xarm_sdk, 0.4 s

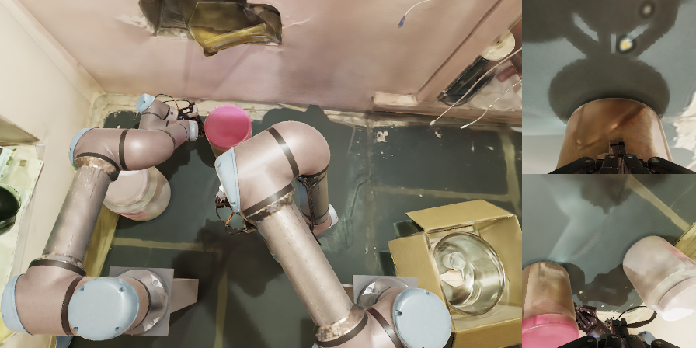R 337 140 411, 42 55 -72, -46 81 35, 1. L 652 265 103, -12 -68 -72, 98 -18 0, 2. Camera 77 1 1629, 26 1 -97, 3 -100 0
right.set_servo_cartesian([337.4, 139.7, 410.8, 153.9, 36.6, -166.9])
right.set_gripper_position(14)
left.set_servo_cartesian([651.9, 265.4, 103.3, -179.9, 44.1, 79.9])
left.set_gripper_position(16)

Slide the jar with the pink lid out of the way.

right.set_servo_cartesian([337.1, 139.7, 410.6, 153.9, 36.6, -166.9])
right.set_gripper_position(15)
left.set_servo_cartesian([649.8, 246.2, 110.9, -179.9, 44.1, 79.8])
left.set_gripper_position(15)
